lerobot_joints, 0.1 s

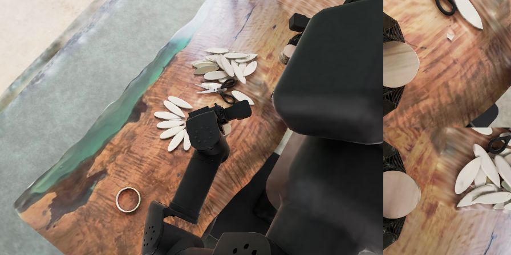R joints 52 -22 -32 -116 10 35 51, 124 -478 57, 29 13 -95, 43 -91 0, 56. L joints -30 21 -83 -107 -40 37 -75, 193 -70 58, -20 -22 -95, -74 67 0, 53. Camera 156 193 985, 14 -23 -96, -85 -53 0
{"right_j1.pos": 51.6, "right_j2.pos": -22.0, "right_j3.pos": -31.9, "right_j4.pos": -116.3, "right_j5.pos": 9.7, "right_j6.pos": 34.9, "right_j7.pos": 51.1, "right_grip.pos": 59, "left_j1.pos": -30.0, "left_j2.pos": 21.3, "left_j3.pos": -82.7, "left_j4.pos": -106.6, "left_j5.pos": -39.9, "left_j6.pos": 37.5, "left_j7.pos": -75.1, "left_grip.pos": 56}

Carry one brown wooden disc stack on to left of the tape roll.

{"right_j1.pos": 52.4, "right_j2.pos": -22.8, "right_j3.pos": -30.6, "right_j4.pos": -117.1, "right_j5.pos": 10.5, "right_j6.pos": 33.6, "right_j7.pos": 51.3, "right_grip.pos": 16, "left_j1.pos": -28.8, "left_j2.pos": 24.1, "left_j3.pos": -81.0, "left_j4.pos": -108.8, "left_j5.pos": -39.6, "left_j6.pos": 39.1, "left_j7.pos": -74.2, "left_grip.pos": 13}
